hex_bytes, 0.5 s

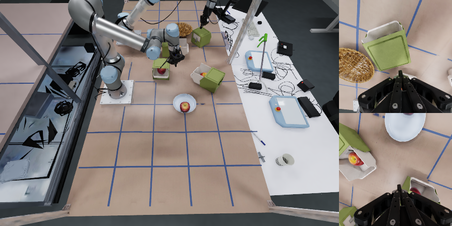R 48 811 886, 9 99 14, -93 14 -33, 0. L 302 816 1396, -25 96 -13, 34 -4 -94, 0. Camera 1005, 0 87 49, 100 0 0

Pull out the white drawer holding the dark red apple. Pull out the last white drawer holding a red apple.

862BB67458024ADBB9FF1BDF6C36D96E3979603FFD
